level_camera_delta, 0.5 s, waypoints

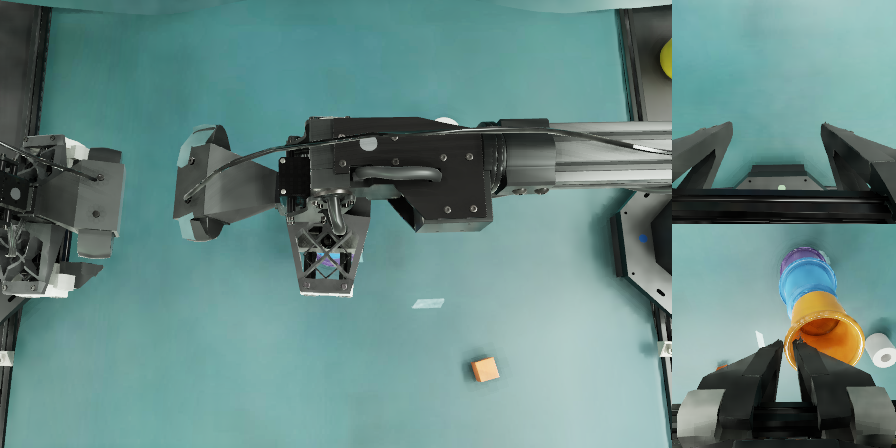R -2 570 121, 0 100 0, 4 0 100, 6. L -252 622 124, 25 97 -1, -2 0 -100, 65. Camera 790, 0 98 21, 100 0 0

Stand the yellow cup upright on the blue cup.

R501506500499500500518 L500500500500500500501
